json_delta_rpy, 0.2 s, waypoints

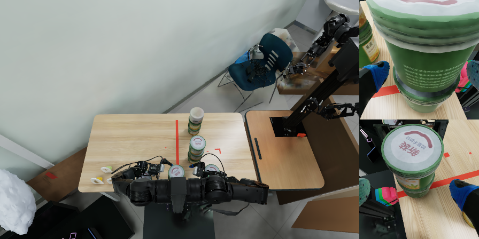R 135 -67 200, 24 83 -50, 96 -28 -1, 94. L 161 27 116, -19 -95 -26, -98 20 0, 94. Camera -153 18 1322, 51 -3 -86, -3 -100 2

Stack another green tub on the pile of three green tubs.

{"right": {"position": {"x": 0.2, "y": 0.0, "z": 0.0}, "grip": 1.00}, "left": {"position": {"x": 1.2, "y": 5.0, "z": 2.8}, "rotation": {"roll": -0.7, "pitch": 0.4, "yaw": 0.3}, "grip": 1.00}}
